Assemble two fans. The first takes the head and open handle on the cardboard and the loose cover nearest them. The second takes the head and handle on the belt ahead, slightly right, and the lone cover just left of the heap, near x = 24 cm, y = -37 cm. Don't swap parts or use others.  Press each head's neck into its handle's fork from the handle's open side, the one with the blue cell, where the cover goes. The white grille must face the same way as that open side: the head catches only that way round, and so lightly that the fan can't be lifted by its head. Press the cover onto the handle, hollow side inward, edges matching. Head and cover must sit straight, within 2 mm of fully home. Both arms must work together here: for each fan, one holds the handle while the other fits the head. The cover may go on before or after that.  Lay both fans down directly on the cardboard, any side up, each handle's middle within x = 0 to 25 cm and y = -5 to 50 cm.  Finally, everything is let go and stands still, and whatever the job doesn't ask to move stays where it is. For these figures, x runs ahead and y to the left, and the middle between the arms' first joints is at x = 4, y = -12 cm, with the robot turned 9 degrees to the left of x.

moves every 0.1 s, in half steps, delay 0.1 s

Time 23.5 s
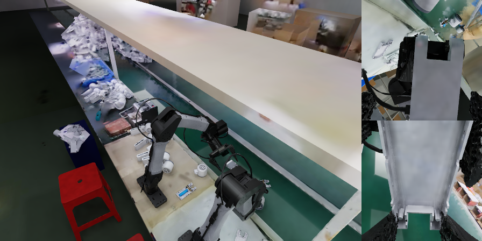C538 R567700410481505598576437518040 L559692404549544424581444520089

L517496508512496491500
L513496513512496491500
L513494513512496491500
L512492514512498491500
L510492513512498491500
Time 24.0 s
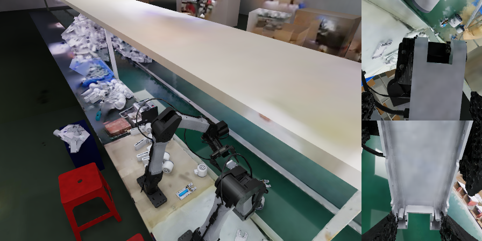C538 R567700410481505598576437518040 L560693403549544424581445521089

L510492513512498491500
L510492513512498491500
L510492513512498491500
L510492513512498491500
L510492513512498491500
L510492513512498491500
L512492511512498491500
L510492510509498492500
L507494508506498495500
L505498506
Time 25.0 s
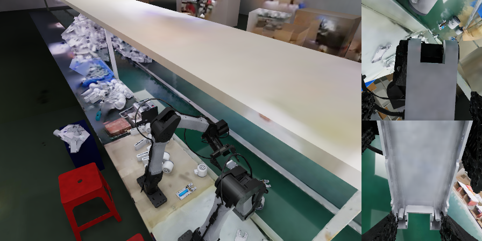C538 R568700410481505598576438518040 L561692404550545426579442519089

L505498504
L505498504
L505498504
L503498502
L503498502
L503498502
L503498502
L503498502
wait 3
L502498504501502498500
L504498505502506497500
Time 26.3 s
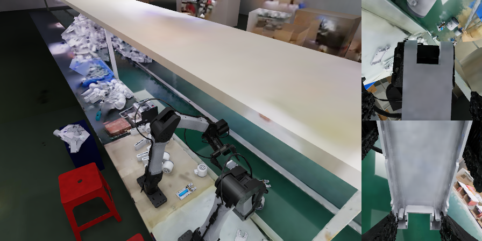C538 R568700410481505598576438518040 L561692405551546427579441519089

L505498506502506497500
L506498505502508497500
L502508501500508500500
L500514500498506503500
L498518499495504506500
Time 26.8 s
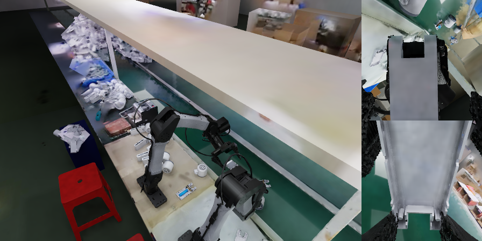C538 R568700410481505598576438518040 L562689405552545428576436514089

L500518500495504506500
L500518500495504506500
L500518500495504506500
L502518501495502506500
L502518501495502506500
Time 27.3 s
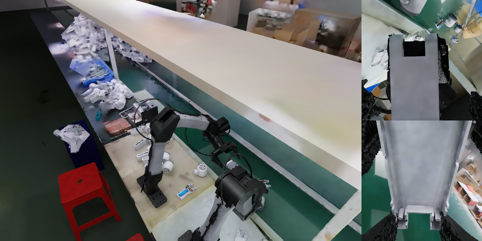C538 R568700410481505598576438518040 L562689405551546427576436514089

L502518501495502506500
L502518501495502506500
L502518501495502506500
L502518501495502506500
L500516500495502506500
L500510500
hold
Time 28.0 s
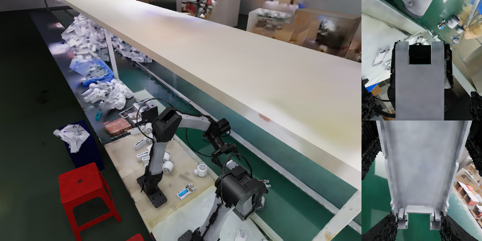C538 R568700410481505598576438518040 L562692405550546427578439514089

hold
hold
hold
hold
hold
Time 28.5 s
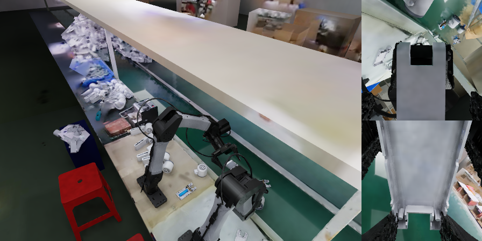C538 R568700410481505598576438518040 L562692405549546426578439514089

hold
hold
hold
L500498500498500499460
L500498500498500499460
L500500500500500500460
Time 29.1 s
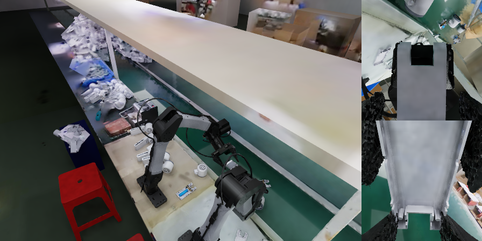C538 R568700410481505598576438518040 L562692405549546426578439514050

L500500500500500500460
L500500500500500500460
L500500500500500500461
L500500500500500500461
L500500500500500500461
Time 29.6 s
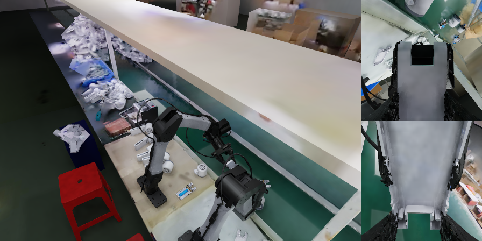C538 R568700410481505598576438518040 L562692405549546426578439514040

R497500500500500500525
R497500500500500500525
R497500500500500500523
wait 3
R500500490 L499498502
R503500480
R506498459 L491496508503500500490
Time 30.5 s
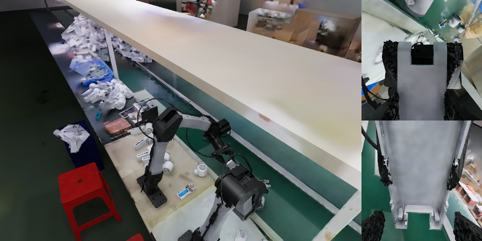C538 R568700410481505598576438517064 L562692405549546426578439514040

R508498440499502502500 L483492515506502499490
R499498449493506510530 L466498512517504501490
R490490464489510514530 L450506507529506502490
R483492487483516522516 L432518496540510503490
R484504498476524532500 L419518488552512502490
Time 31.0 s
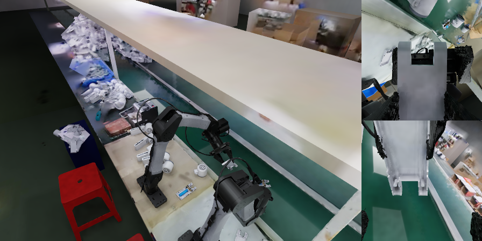C538 R570697402486507599580442515093 L558692406547551428578438507040

R489520504470532540500 L412520483559514502490
R488530509468536546500 L412524483560516503490
R492536507465540549500 L415532483562516505490
R495538504464542550500 L415538486564514506490
R494536501464542548500 L414538490564514506490
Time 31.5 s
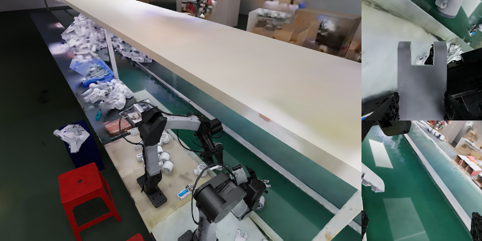C538 R567697405500520598592461508093 L543695402541571443577440480040

R494534501464542548500 L418534495565512504490
R496530502465542546500 L420534499565512504490
R499522504466544545500 L420536499565512504490
R501512506468544541500 L422536503566510503490
R499508504468544539500 L421536508566508503490
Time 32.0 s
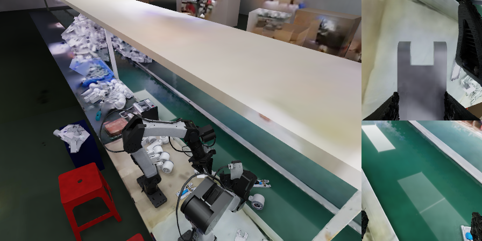C538 R564702407512541590599487493093 L529699396535587465573452451040

R499506502469544537500 L423534512566506503490
R496506499469544537500 L425534516566504503490
R494504498469544537500 L425534519566500503490
R491500498470544535500 L426534521567496501490
R490500500470544535500 L428540525567494498490
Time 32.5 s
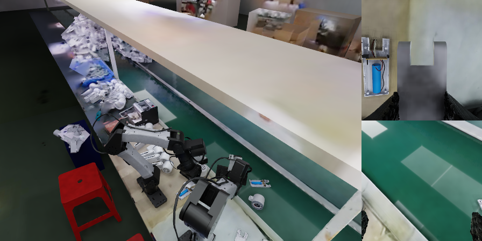C538 R561703410517560578596507473093 L514704390530595490562473427040

R486506499469542537500 L430544529566492495490
R484514498466542537500 L442552539562488492490
R481520495464542538500 L454554543555484487490
R476518495464542538500 L476548547542480484490
R475516493465542536500 L495538546529478482490
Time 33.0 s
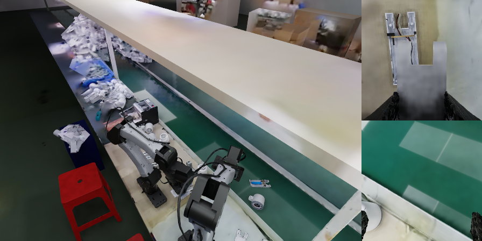C538 R558703414517576563585521452093 L501715388528595516555498416040

R473516492465542536500 L508520539519480482490
R472516491465542536500 L515508529515484481490
R469514491465540536500 L519500522512490481490
R466514492465540536500 L517500521511490483490
R463512492463538535500 L514500521511492483490
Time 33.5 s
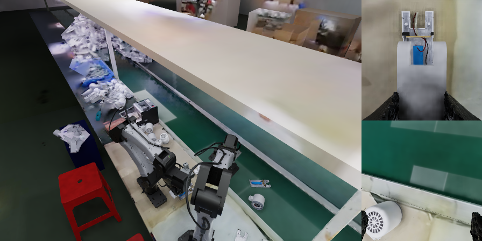C538 R553704418509588546566529431093 L500718390529593521559500419040

R460512490462538536500 L514500521509492484490
R457512490462538536500 L514500521509494484490
R451512488461538538500 L514502521511494486490
R447512487462536539500 L513502520511494486490
R441510488463534542500 L511502521511494486490
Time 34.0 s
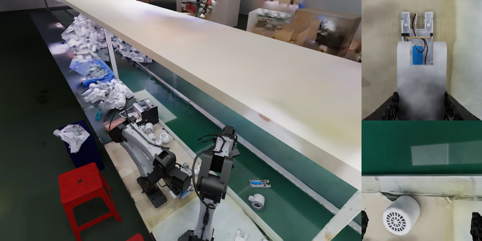C538 R548706422499596530542527413093 L500718390529593521560500420040

R440510487463534542500 L511502521511494486490
R439510488462534544500 L511502521511494486490
R434510487462534544500 L513502523511494486490
R433510486459534544500 L513502523511494486490
R430508487459534544500 L513502523511494486490
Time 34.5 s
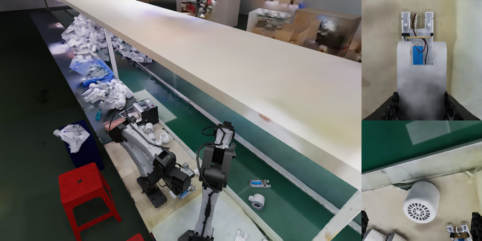C538 R541707427482597518517521404093 L500718390529593521560500420040

R433504486460532542500 L511502521513494487490
R441502478466524535500 L513502520513494487490
R448504473469520531500 L511500521511494486490
R453506472472516527500 L514500521509494484490
R457508477473514525500 L513500520511494486490
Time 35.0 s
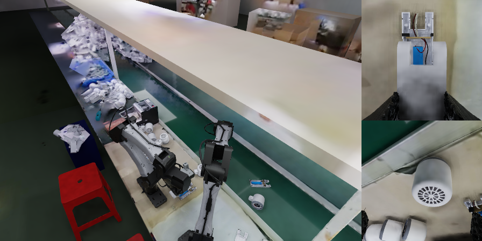C538 R535709429467594510499511401093 L500718391529593522560500420040

R461508478476510522500 L511502521513494487490
R466510479479506517500 L511500521511494486490
R470512477482504514500 L513500520511494486490
R473514477483502512500 L511500521511494486490
R474512475483500509500 L511500521511492486490
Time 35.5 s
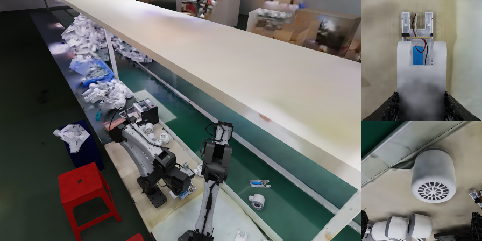C538 R533710430461592509493507400093 L500718390529593522559500420040

R474514475483500509500 L513500523511492486490
R477512475484500508500 L511500521511494486490
R477510475484498508500 L511500521511494486490
R478510476484498508500 L511500521511494486490
R478510476485498506500 L511502521511494486490
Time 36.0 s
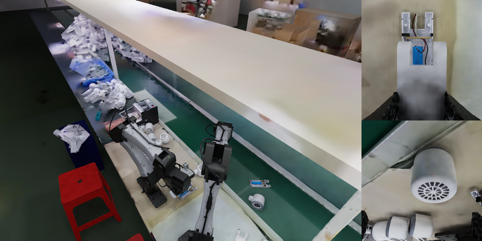C538 R532711430461592508492506400093 L500718390529593522560500420040

R478508476487498507500 L511500521511494486490
R478506476487498507500 L511500521511494486490
R478506476487498507500 L511502521513494487490
R478506476487498507500 L511502521511494488490
R478506476487498507500 L511500521511494486490
R478506476487498507500 L511500521511494486490
R481506475485498506500 L513500520511494486490
R485506476486498505500 L511502521510494487490
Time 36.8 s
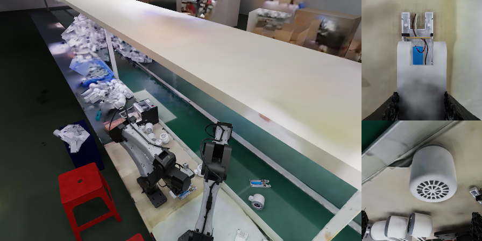C538 R531711429460591507493504400093 L500718390529593522560500420040

R492506481489500504500 L511500521511494486490
R495504486493500502500 L511500521511494486490
R496502489 L511502521510494487490
R497502490 L511500521511494486490
R497502490 L511500521511494486490
R497502490 L511502521511494488490
R497502490 L511502521511494488490
R497504490 L511502521510494487490
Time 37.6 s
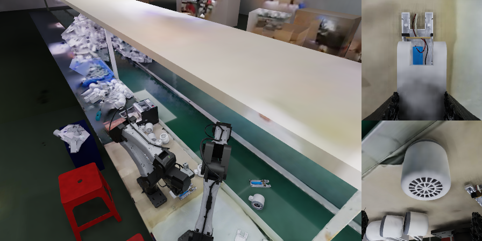C538 R530712428458591504493501400093 L500718390529593522560500420040

R497502490 L513500520511494486490
R498502493 L513500520511494486490
R499502494 L513500520511494486490
R499502494 L514500521509494484490
R499502494 L514500521511494486490
R498502496 L511500521511494486490
R498502496 L511500521511494486490
R499502494 L511500521511494486490
R498502496 L511500521510494487490
R499502494 L511500521510494487490
R499502494 L511500521511494486490
R498502496 L511502521511494488490
R498514496 L516506525513494487490
R498524496498500503500 L521508529513494487490
R497542498498502506500 L530516536513496487490
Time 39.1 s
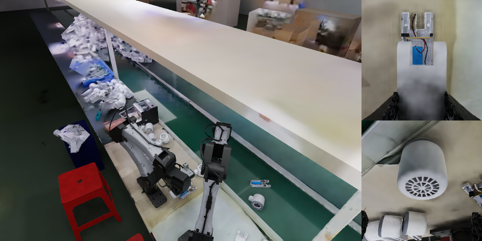C538 R529712426458591502493499400093 L500718391529593521560500420040

R497552500501502508500 L537520541514496485490
R501550508504500505500 L535520537515500487490
R505542514508500503500 L531516529513502487490
R509536517510500503500 L529512525511502486490
R509532514510500503500 L523510525511500486490
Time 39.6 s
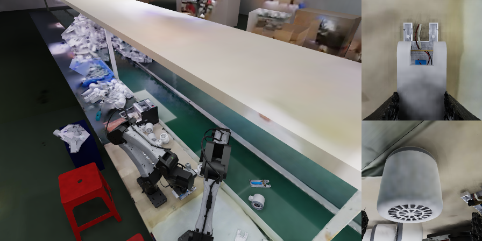C538 R528720425454589499493495400093 L503722394528593524560502420040

R510530513509500502500 L520508523511498486490
R509526512507498500500 L519508522511498488490
R510524510507498500500 L516508522511496488490
R510524510507500500500 L513510525511496488490
R510526507506500502500 L512512524511496488490
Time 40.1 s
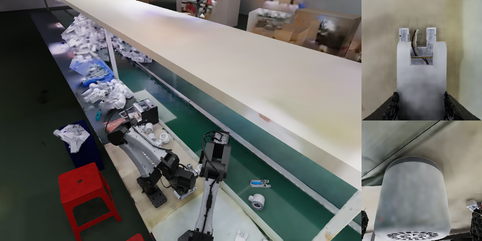C538 R527724426452588500492496400093 L505724394529593524559502419040

R510520507507498500500 L512510524511494488490
R511514508507498500500 L511506521510494487490
R512510507507498500500 L511502521510494487490
R512508507507498500500 L510502523511494488490
R512508507507498500500 L510500523511494488490
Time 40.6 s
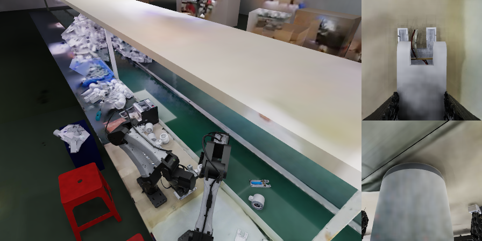C538 R527726426451587500493496400093 L505725394529593524559502419040

R512508507506500499500 L509500524511494488490
R514508505507500498500 L507500523511494488490
R514508505507500498500 L507500523511494488490
R514508505507498498500 L507500523511494488490
R514506508507498498500 L507500523511494488490
R514504508507500498500 L509500524511494488490
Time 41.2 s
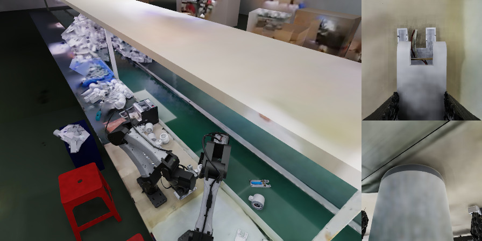C538 R527726425451587500493496400093 L505725395529592524559502419040

R514504508507500498500 L509498522508494489490
R514504508507500498500 L511494516506496489490
R514504508507498498500 L512492514506496489490
R514504508507498498500 L510492513507498490490
R514504505506500499500 L509494512506498492490
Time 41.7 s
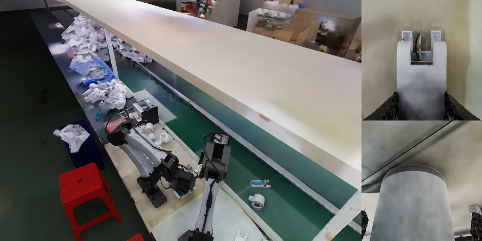C538 R527726426451587500493496400093 L505726396531592526560503420040

R514504505 L509494512506498492490
R514504505 L509494512506498492490
R512504504 L509494512506498492490
R512504504 L506494512506498492490
R512504504 L506494512506498492490
R512504504 L506494512506498492490
R512504504 L506494512508498493490
R510504503 L506494512508498493490
R504504501 L506496509505498494490
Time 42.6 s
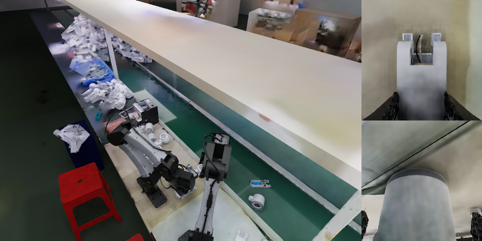C538 R528726426452587502492498400094 L506726396532591527560503420040

R500502500 L507496508504498495490
L505496506504498495490
L505496506504498495490
L505496506
L505496506
L505496506
L505496506
